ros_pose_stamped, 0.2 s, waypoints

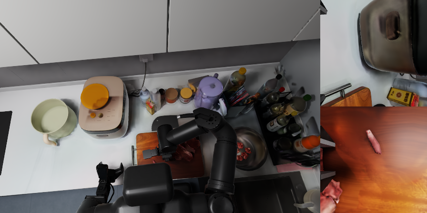R 271 -82 63, 0 0 -100, 99 10 0, 39. L 256 229 110, 81 -12 -57, -15 -99 -1, 107. Camera 65 -45 1342, 38 -3 -93, -10 -99 -1
right_pose: {position: {x: 0.2706, y: -0.0819, z: 0.0628}, orientation: {x: -0.670, y: -0.742, z: 0.000, w: 0.001}}
right_gripper: {position: 0.0387}
left_pose: {position: {x: 0.2558, y: 0.2290, z: 0.1101}, orientation: {x: 0.884, y: -0.069, z: 0.462, w: 0.030}}
left_gripper: {position: 0.1066}

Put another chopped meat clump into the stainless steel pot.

right_pose: {position: {x: 0.2696, y: -0.0829, z: 0.0578}, orientation: {x: -0.670, y: -0.742, z: 0.001, w: 0.002}}
right_gripper: {position: 0.0371}
